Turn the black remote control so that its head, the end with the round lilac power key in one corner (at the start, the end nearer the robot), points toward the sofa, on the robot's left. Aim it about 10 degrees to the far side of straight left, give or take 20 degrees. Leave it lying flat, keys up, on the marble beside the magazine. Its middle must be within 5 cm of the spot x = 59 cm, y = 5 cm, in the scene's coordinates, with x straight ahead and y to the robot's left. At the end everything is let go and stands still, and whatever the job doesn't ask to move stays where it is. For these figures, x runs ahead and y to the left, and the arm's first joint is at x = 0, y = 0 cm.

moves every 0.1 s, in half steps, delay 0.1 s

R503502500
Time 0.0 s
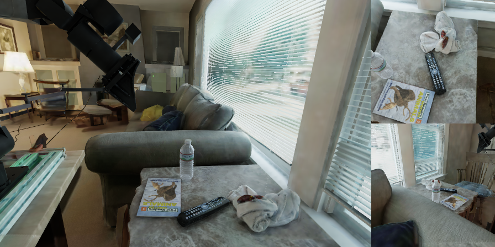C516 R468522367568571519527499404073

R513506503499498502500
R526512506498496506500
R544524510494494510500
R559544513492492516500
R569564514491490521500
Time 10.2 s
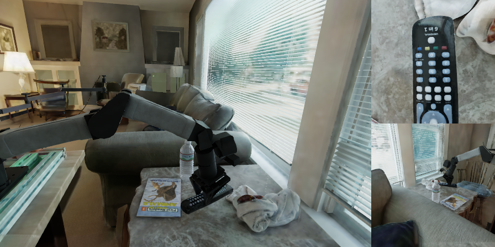C516 R521604380524595521554505416045

R493518499
R486530498499500507490
R484534497499500507490
R483534496499500507490
R483532496499500507490
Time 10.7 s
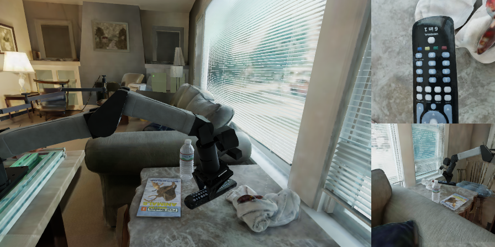C516 R523601380527594522554504416045

R483530499499500507490
R490520499
R493516499
R493516499
R493514499
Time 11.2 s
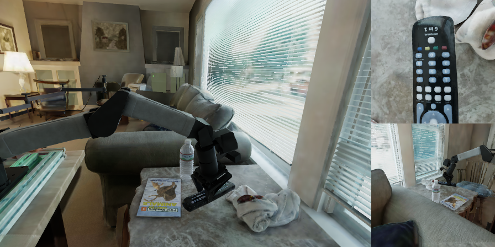C516 R521603380525594522554505416045

R497508500
R498506499
R500504500
hold
hold
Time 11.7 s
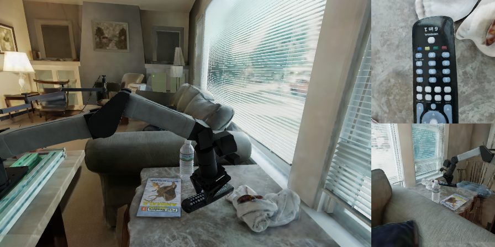C516 R521605380524595522554506416045

hold
R503496500
R503496500
R503496503500508500490
R502496507502518501490
R504496511502532501490
R505496512504546501490
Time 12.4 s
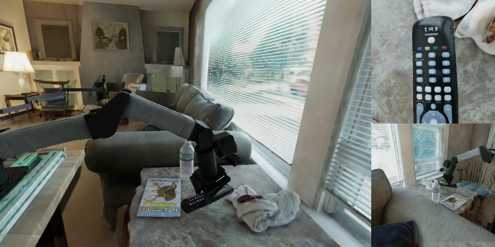C516 R520605380524595522550507414045

R503496513503554503490
R494496513503558505490
R497486516503560503490
R504476517503562500490
R508464515503564500490
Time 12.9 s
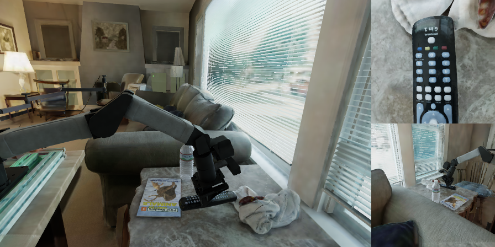C516 R519610382525595517522511403045

R520452514504564493490
R524448515505564491490
R518446515505562491490
R523436519505562488490
R527430520506562487490
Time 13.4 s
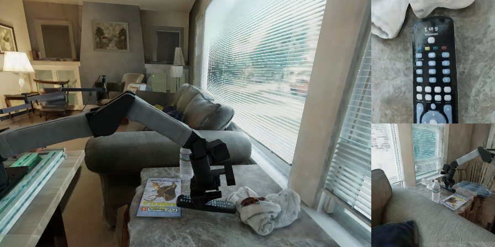C516 R517614383526596508486512402045

R530426523506564484490
R533424523506564484490
R530426520506564484490
R530428520504564483490
R530428517504564483490
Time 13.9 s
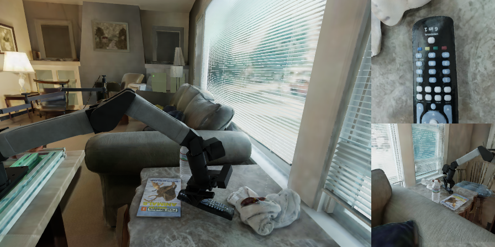C516 R516614386528596499453513413045

R530428517504562483490
R527430517504562483490
R526430516504564483490
R526432516503564481490
R528434516504564480490
